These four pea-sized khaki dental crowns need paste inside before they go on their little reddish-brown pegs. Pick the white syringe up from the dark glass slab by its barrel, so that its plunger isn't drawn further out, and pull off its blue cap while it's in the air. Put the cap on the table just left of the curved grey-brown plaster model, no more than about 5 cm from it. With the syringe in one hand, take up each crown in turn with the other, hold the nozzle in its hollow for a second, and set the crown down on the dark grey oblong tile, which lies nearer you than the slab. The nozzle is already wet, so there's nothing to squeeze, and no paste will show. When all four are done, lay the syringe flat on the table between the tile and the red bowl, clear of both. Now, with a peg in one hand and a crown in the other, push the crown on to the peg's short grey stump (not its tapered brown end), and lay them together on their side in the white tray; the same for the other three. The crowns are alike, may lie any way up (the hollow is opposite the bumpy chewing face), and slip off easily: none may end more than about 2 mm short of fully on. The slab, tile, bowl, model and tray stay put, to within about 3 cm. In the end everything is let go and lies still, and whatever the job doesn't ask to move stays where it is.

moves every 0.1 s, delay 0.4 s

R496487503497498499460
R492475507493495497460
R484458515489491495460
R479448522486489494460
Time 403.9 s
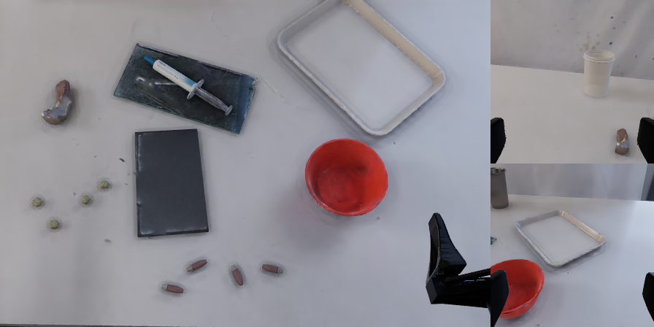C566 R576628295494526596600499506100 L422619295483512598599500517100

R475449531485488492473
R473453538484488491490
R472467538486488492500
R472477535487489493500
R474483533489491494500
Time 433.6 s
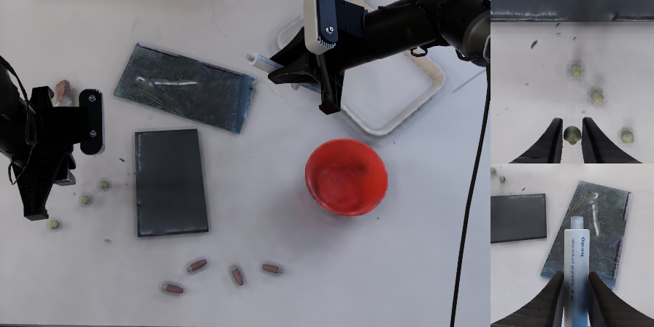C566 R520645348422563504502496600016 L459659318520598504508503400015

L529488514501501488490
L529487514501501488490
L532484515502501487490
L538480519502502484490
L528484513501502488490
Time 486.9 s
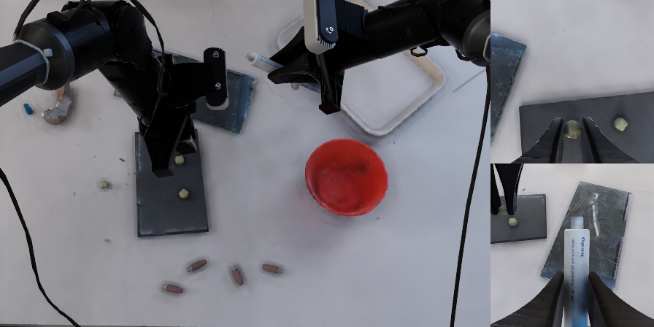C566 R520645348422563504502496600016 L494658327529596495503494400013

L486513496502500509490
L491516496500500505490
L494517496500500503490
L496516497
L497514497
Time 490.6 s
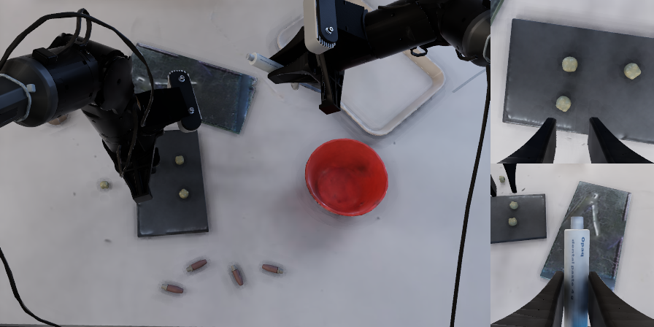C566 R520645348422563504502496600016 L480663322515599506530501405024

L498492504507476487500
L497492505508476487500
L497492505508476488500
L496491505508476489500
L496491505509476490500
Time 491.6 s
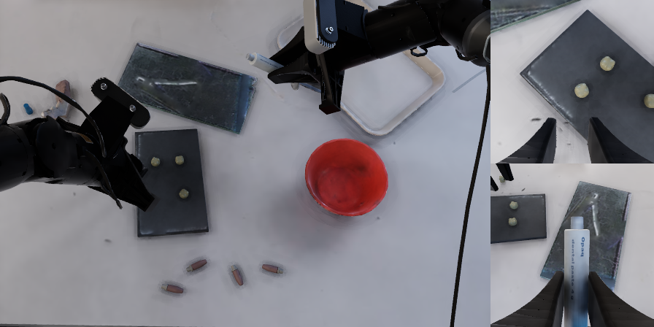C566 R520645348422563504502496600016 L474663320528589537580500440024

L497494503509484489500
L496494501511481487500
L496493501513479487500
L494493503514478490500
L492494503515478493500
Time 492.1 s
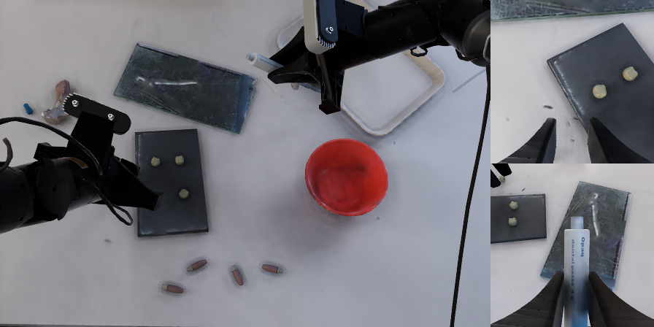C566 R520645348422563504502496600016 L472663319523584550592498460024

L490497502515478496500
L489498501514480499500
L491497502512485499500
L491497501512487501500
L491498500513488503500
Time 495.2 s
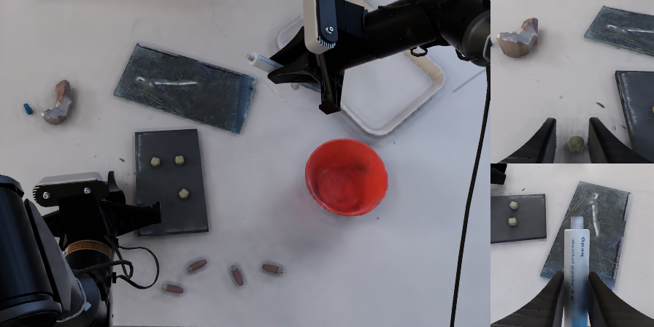C566 R520645348422563504502496600016 L463667316490549586599501511024

L502501500
L502501500
hold
hold
hold
hold
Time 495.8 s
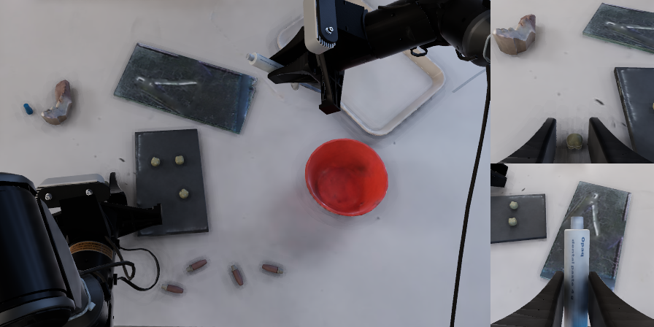C566 R520645348422563504502496600016 L463668316491549586599501510024

hold
hold
L500501500
L500501500501500500483
L500501500501500500483
L500500500500499500493
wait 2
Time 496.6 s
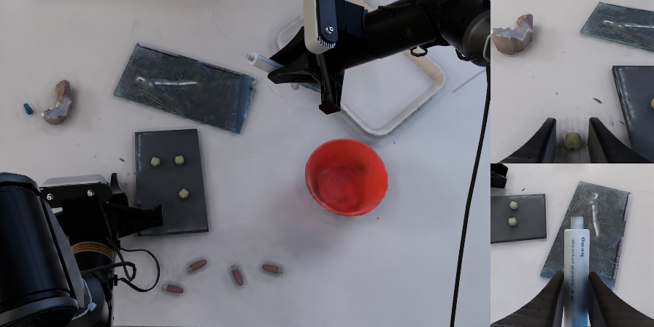C566 R520645348422563504502496600016 L464669316491549587600502509020

hold
L498490499498500500500
L499480499497501499500
L499483500492505497500
L497492500486508496500
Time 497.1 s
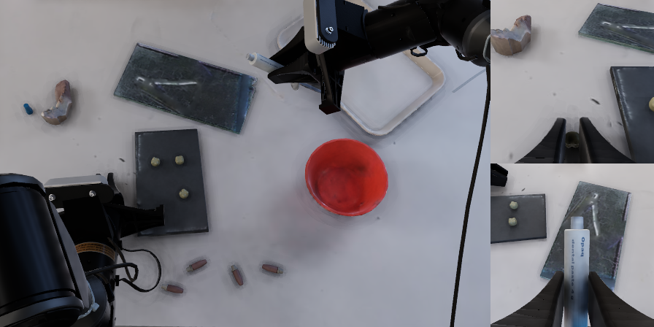C566 R520645348422563504502496600016 L464669316491548587600502509010

L496501499482512497500
L500503498480516499500
L501504497482519502500
L502504496483521503500
L502503497485522505500
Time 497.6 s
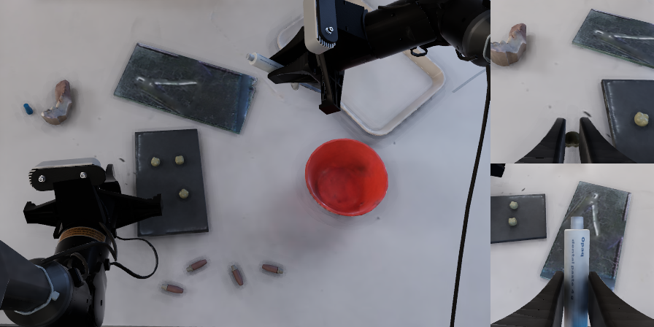C566 R520645348422563504502496600016 L465663317498556583600496505010

L503502498486522507500
L503500499489522509500
L503500500490522510500
L501500500491522511500
L500500500491522511500
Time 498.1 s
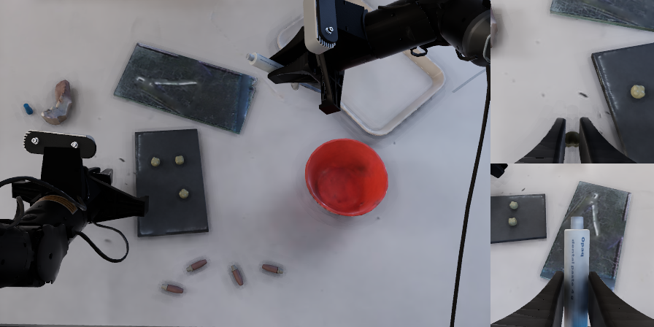C566 R520645348422563504502496600016 L464665317515575564598496482010

L500499499491521513500
L499498499494515509500
L498499500497509503500
L497500500496511502500
L498500501494516503500
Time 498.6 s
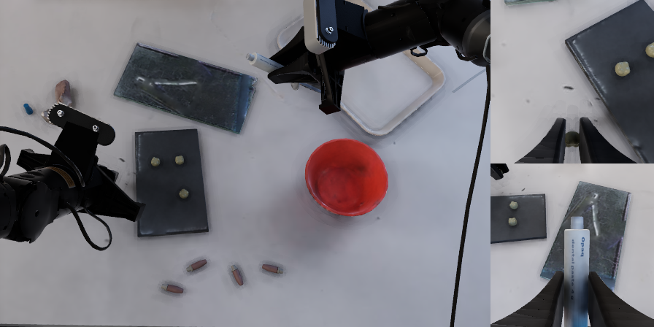C566 R520645348422563504502496600016 L466665318521586547589504454010

L500500501491521505500
L502501499490523507500
L500502497490522509500
L497503497491522511500
L496503497491522511500
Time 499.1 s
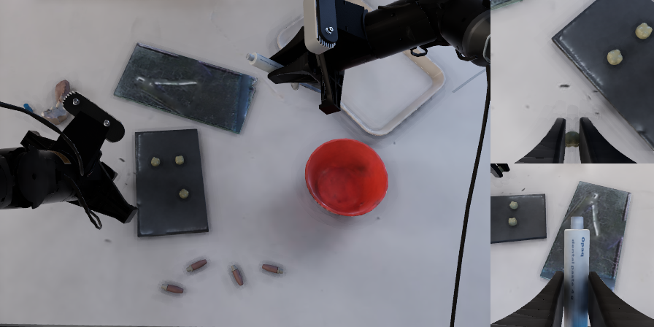C566 R520645348422563504502496600016 L466664319523590536576507435010

L496503497491522512500
L496503497492522512500
L495503497492521513500
L496503497492521513500
L497502497492522514500
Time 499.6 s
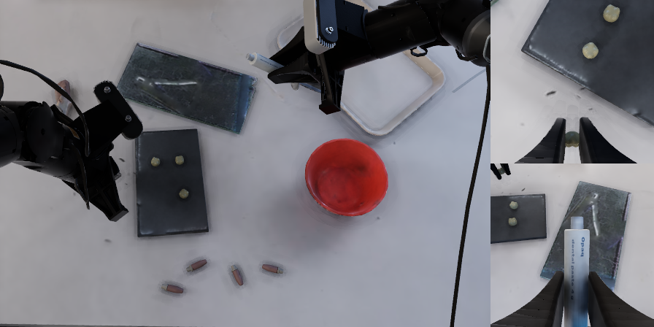C566 R520645348422563504502496600016 L468664319520596521554507416010

L496502496492522514500
L496502496492520514500
L495502496493518513500
L495506497495513510500
L495509497496508506500
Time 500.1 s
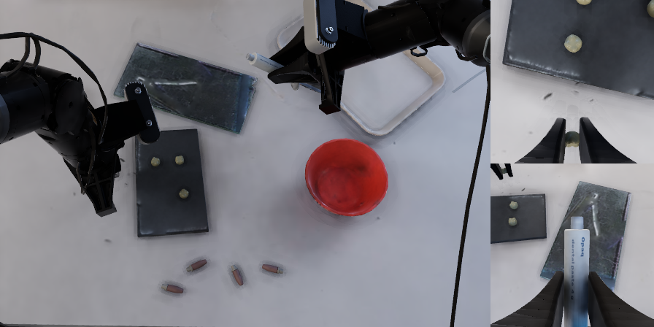C566 R520645348422563504502496600016 L468665320507599507524505403010

L496508497497504504500
L497508498498502503500
L498508499
L498509499
L498509500
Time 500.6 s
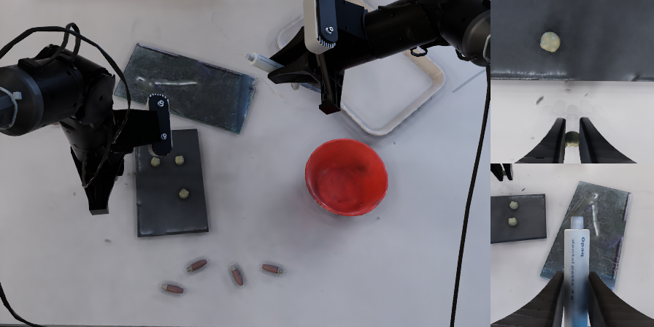C566 R520645348422563504502496600016 L468667319498600502509502400010

L498507500
L498505499
L497503498
L497503498
L497503498
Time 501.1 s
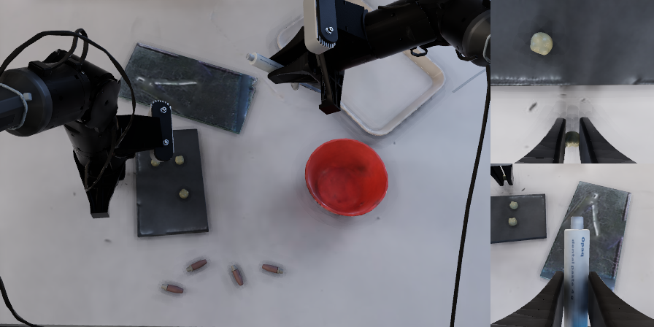C566 R520645348422563504502496600016 L468669319496600500507500400010

L497503498
L497502498
L498502498
L499501499
hold
hold
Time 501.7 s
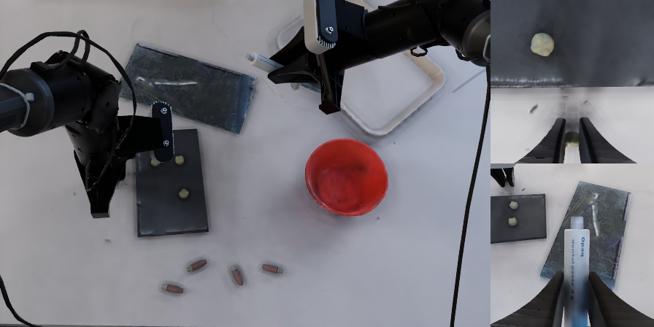C566 R520645348422563504502496600016 L468670319496600500507501400010

hold
L500500499500500500513
L500500500500500500513
L500500500500500500508
hold
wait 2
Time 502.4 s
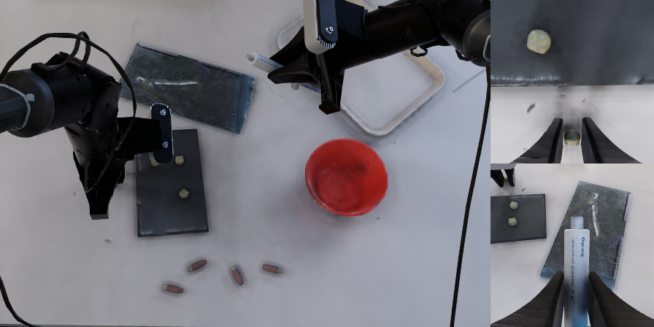C566 R520645348422563504502496600016 L467670319495600500507500400018

L499500500500500498500
L499499500500500497500
L498500500500501495500
L498499501501500494500
L498499501501499496500
L498499500
L498499500
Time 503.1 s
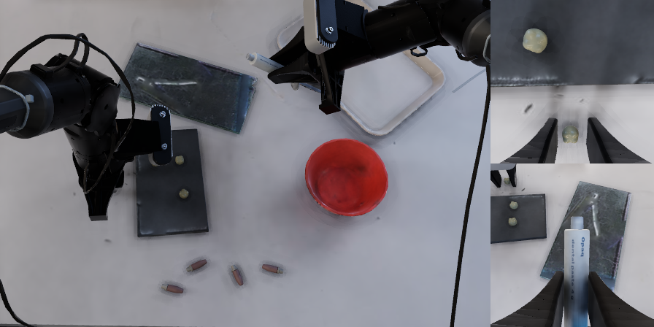C566 R520645348422563504502496600016 L467671319497600500506500400022

L498499500
L498499500
hold
hold
hold
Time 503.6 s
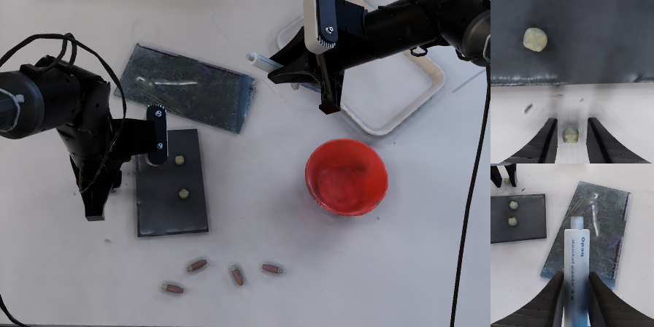C566 R520645348422563504502496600016 L467671319500600500505500400022

hold
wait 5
L501499501500500500485
L501499501500500500485
L501499500500500500494
hold
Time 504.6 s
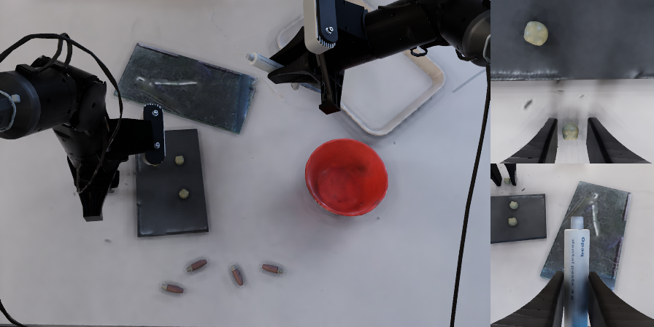C566 R520645348422563504502496600016 L466671318500600500507500400022

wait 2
L501485501
L502471501500501499500
L514469502499501492500
L526474502497501486500
L536482505496501480500
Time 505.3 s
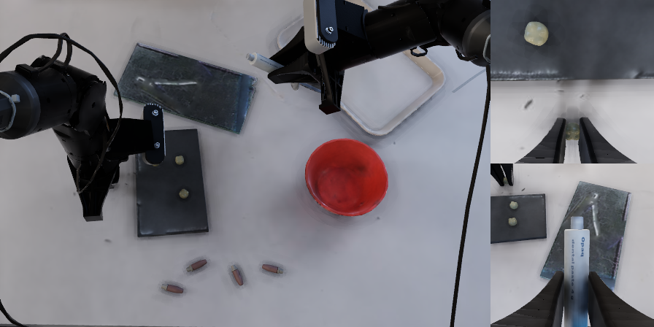C566 R520645348422563504502496600016 L466670319500600501507501400010

L541484508497501478500
L530490506498501484500
L529490508499501484500
L531489510499501482500
L526491509499501485500
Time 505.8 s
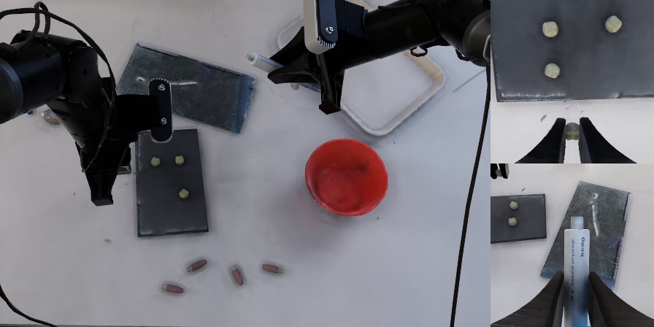C566 R520645348422563504502496600016 L475660321516599500506499400010

L529487513501501483500
L532483517502501481500
L535477523504500478500
L535472526506500476500
L532469528508499476500
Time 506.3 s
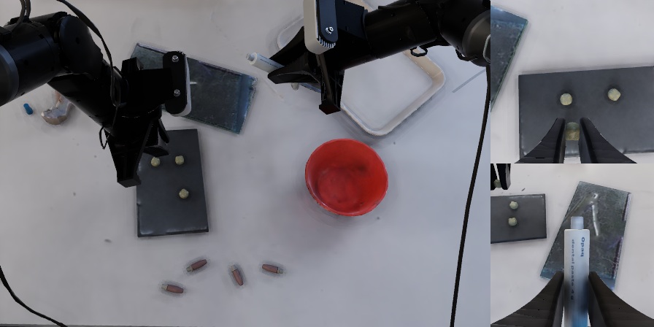C566 R520645348422563504502496600016 L487654325539592501505499400010

L530467531509498477500
L526465533510497478500
L522464534511497479500
L516477525507498485500
L512490516504499491500
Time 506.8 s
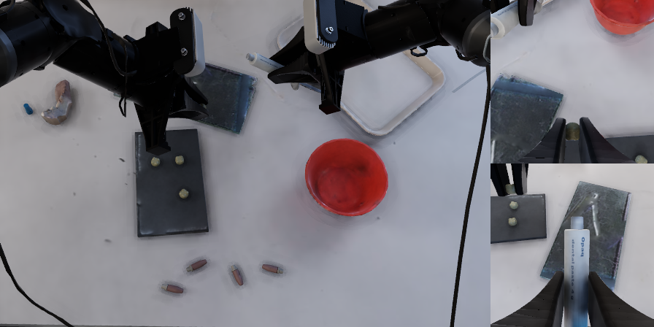C566 R520645348422563504502496600016 L500643335565575509507506400010

L510500508501500495500
L510504505
L510503505500500498500
L509503504
L507503503
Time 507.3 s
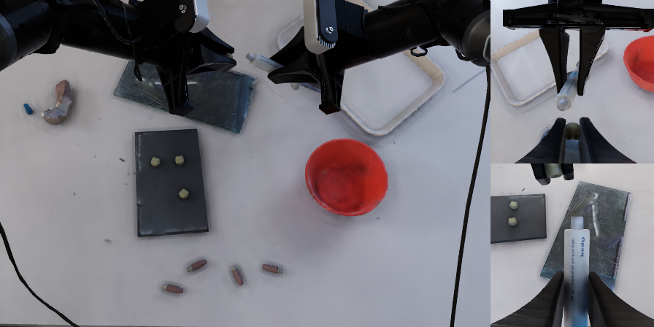C566 R520645348422563504502496600016 L507633345579558520513516402010

L505503502
L503503501
L503503501
L503503501
L503503501
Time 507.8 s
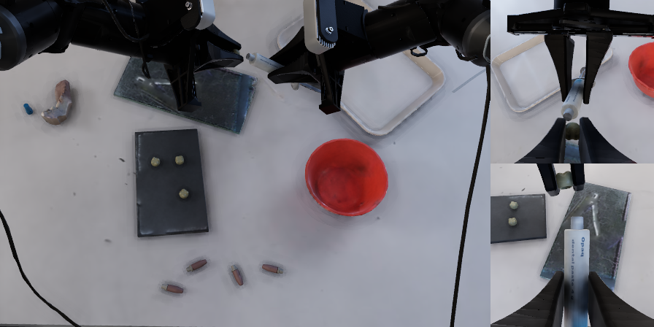C566 R520645348422563504502496600016 L509633347580556521514517402010

L502503500
L502501500
hold
hold
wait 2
L501502501
